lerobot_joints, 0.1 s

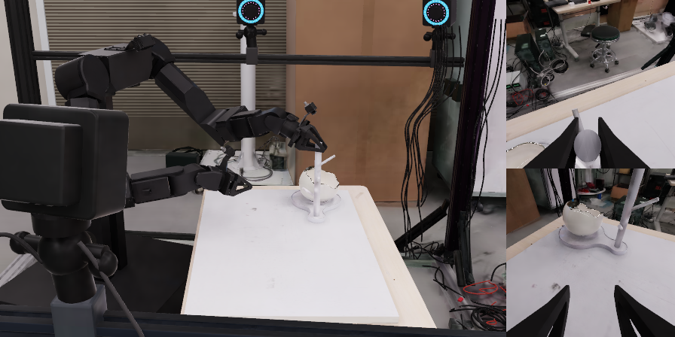R joints -21 30 32 -95 -38 19 27, 474 -86 152, 61 72 -34, 76 -65 1, 45. L joints 53 4 -40 63 15 34 -48, 687 14 262, 89 -2 -45, -4 -100 -4, 19. Camera 1081 -1664 819, -32 88 -34, 94 34 0
{"right_j1.pos": -20.8, "right_j2.pos": 30.5, "right_j3.pos": 32.2, "right_j4.pos": -95.2, "right_j5.pos": -38.5, "right_j6.pos": 19.1, "right_j7.pos": 27.3, "right_grip.pos": 45, "left_j1.pos": 52.6, "left_j2.pos": 4.2, "left_j3.pos": -39.9, "left_j4.pos": 62.6, "left_j5.pos": 15.2, "left_j6.pos": 33.9, "left_j7.pos": -48.4, "left_grip.pos": 19}

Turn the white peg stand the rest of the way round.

{"right_j1.pos": -20.8, "right_j2.pos": 30.5, "right_j3.pos": 32.2, "right_j4.pos": -95.2, "right_j5.pos": -38.5, "right_j6.pos": 19.1, "right_j7.pos": 27.3, "right_grip.pos": 46, "left_j1.pos": 54.1, "left_j2.pos": 7.8, "left_j3.pos": -39.3, "left_j4.pos": 57.2, "left_j5.pos": 14.1, "left_j6.pos": 38.1, "left_j7.pos": -46.7, "left_grip.pos": 0}
